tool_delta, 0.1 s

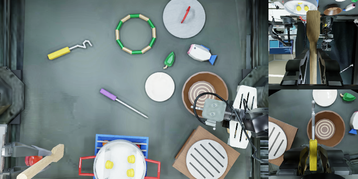R 257 686 -48, -17 99 3, 21 1 98, 17. L -187 524 -135, 94 35 -6, 6 1 100, 17. Camera 844, 1 100 3, 100 -1 0

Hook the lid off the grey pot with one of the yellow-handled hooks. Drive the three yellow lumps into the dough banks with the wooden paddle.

R500472503500500496483 L500500500500500500483
